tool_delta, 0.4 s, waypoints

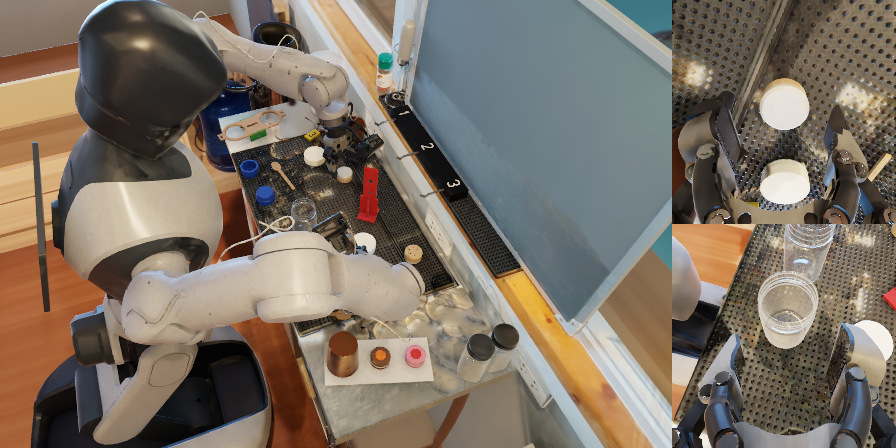R -12 969 683, -49 51 71, 81 -4 59, 73. L 23 1035 1011, 19 97 -17, -66 0 -75, 70. Camera 1082, 0 78 62, 100 0 0

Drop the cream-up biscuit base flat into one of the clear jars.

R500500500500500500501 L500499509500500500496
